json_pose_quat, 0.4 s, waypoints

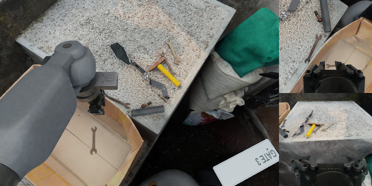R 300 -461 348, 75 32 -58, 38 -92 -1, 102. L 498 43 316, -5 -5 -100, -87 50 2, 30. Camera 254 40 993, 32 -19 -93, -51 -86 0
{"right": {"position": [0.300, -0.461, 0.348], "rotation": [0.094, -0.872, -0.169, -0.449], "gripper": 0.102}, "left": {"position": [0.498, 0.043, 0.316], "rotation": [0.035, 0.501, -0.865, 0.011], "gripper": 0.030}}

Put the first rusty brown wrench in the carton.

{"left": {"position": [0.508, -0.027, 0.303], "rotation": [0.005, 0.335, -0.942, -0.016]}}
